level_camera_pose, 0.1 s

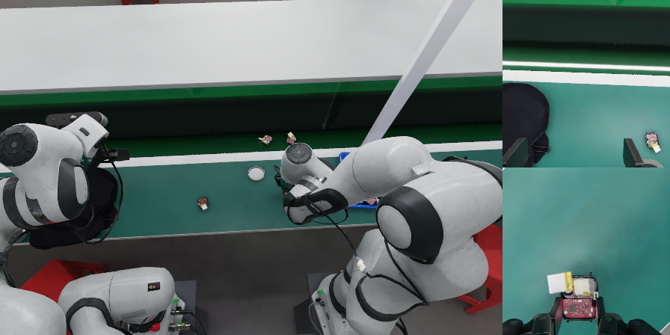R 150 1048 462, 5 99 10, 72 3 -69, 35. L -389 727 425, -4 89 46, 100 0 9, 90. Camera 1113, 1 88 48, 100 -1 0
R538762365505599510572503431035 L403682356496589546600500509090

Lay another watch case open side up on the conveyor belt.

R532765377512599512570500428020
